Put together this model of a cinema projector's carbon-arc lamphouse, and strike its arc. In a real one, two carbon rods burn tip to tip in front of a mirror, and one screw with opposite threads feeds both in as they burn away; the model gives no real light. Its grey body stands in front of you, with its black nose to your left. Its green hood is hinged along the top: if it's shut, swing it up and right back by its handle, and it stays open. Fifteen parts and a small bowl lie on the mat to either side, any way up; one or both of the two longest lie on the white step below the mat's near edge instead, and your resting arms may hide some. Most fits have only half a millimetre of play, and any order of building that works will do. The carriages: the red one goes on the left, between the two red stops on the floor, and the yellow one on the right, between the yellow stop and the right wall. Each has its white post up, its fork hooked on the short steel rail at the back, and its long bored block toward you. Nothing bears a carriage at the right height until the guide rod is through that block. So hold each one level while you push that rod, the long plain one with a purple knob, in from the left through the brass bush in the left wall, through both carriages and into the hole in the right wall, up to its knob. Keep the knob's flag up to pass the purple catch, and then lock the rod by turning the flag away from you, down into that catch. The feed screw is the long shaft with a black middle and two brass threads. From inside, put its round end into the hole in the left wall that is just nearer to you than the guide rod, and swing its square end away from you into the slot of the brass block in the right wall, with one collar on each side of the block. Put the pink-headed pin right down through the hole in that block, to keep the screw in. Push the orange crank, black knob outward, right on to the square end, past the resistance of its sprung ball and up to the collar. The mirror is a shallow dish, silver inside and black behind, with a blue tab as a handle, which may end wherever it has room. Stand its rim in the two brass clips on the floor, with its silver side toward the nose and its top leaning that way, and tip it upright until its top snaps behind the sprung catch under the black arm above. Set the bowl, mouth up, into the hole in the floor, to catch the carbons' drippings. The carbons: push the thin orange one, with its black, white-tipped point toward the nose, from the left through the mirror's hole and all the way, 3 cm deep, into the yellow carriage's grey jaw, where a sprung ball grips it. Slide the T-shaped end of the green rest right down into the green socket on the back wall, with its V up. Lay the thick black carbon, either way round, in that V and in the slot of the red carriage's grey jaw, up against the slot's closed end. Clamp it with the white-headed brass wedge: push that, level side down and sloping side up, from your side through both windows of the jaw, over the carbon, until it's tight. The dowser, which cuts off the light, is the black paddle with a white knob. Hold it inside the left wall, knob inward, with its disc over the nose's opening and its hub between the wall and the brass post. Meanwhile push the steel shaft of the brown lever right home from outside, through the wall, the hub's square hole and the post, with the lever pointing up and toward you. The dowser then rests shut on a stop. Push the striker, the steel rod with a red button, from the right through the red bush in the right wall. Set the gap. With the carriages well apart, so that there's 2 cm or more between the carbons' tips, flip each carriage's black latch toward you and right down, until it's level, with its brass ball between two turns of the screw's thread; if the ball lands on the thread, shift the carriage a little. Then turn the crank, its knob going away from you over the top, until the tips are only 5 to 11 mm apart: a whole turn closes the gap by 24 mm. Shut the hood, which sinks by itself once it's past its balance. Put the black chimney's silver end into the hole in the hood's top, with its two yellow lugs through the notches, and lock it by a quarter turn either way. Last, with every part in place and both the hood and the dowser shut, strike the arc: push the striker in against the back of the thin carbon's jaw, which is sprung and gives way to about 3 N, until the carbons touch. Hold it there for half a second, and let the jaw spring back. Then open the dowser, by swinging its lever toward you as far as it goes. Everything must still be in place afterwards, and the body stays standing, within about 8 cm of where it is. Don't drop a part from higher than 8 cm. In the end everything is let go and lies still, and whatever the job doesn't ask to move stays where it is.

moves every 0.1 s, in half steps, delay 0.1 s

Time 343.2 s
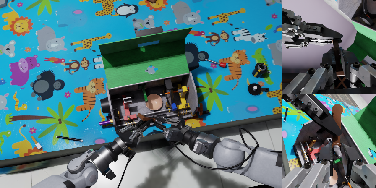C570 R511773330427542554528447580016e651719261 L510768328573505569442559557017e396714227

hold
hold
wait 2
L477500480
L456498460
L465504469
